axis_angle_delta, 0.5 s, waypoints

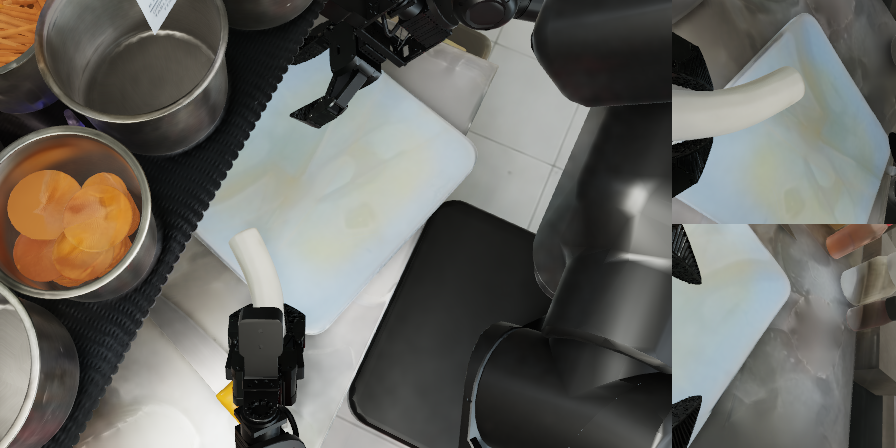R 421 -85 95, 61 45 -65, 45 -87 -17, 95. L 296 212 78, 35 -59 -73, -89 -45 -7, 41. Camera 150 294 1017, 12 -24 -96, -90 -44 0

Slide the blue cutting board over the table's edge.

right position: 6.0 5.6 -2.5; rotation: 0.34 0.31 0.89 6.9
left position: -0.2 8.0 0.3; rotation: -0.02 -0.03 1.00 16.7; gripper: 0.0
